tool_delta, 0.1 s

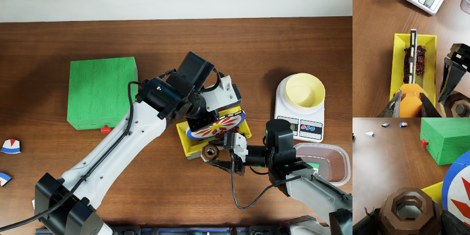R 86 789 193, -94 31 15, 16 1 99, 47. L 82 685 274, 52 84 19, 32 1 -95, 18. Camera 906, -1 94 35, 100 1 0

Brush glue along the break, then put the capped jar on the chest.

R500500500500500500489 L507503507497501503487
